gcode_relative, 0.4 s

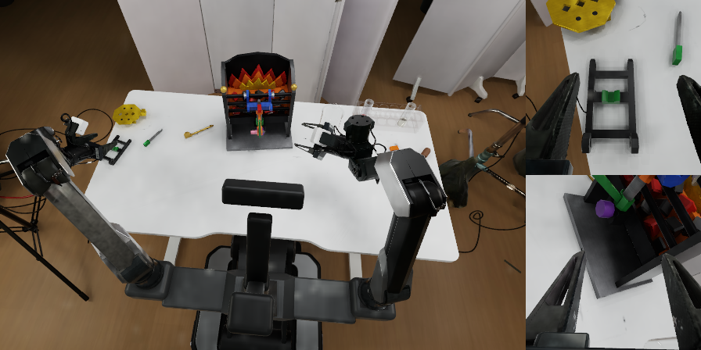R 401 -94 181, 46 84 -28, 80 -26 54, 58. L 388 550 99, 84 -26 -48, -29 -96 1, 74. Camera -163 -15 902, 50 3 -87, 8 -100 1

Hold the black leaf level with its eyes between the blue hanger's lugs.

T1 G91 G1 X0.0 Y0.0 Z0.0 A0.0 B0.0 C0.0 S58.4
T2 G91 G1 X-16.0 Y15.5 Z-33.6 A-0.1 B-2.8 C0.1 S74.9
